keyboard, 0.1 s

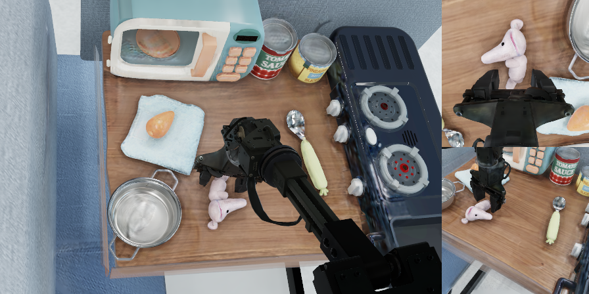R 173 715 304, 0 100 2, -99 -1 12, 43. Camera 740, 21 87 44, 97 -23 0

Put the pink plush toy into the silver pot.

> f1 x6
